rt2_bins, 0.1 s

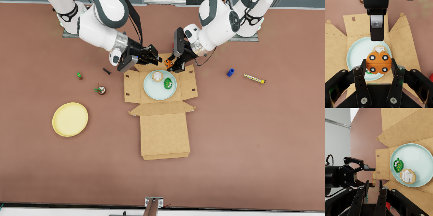R 362 -2 194, 1 79 -62, 0 -62 -79, 30. L 360 54 163, -1 -61 -80, -100 2 0, 55. Camera 838 29 927, -32 -1 -95, -2 100 0

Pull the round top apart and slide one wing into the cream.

0 128 128 128 128 128 128 170 128 128 128 128 128 128 136
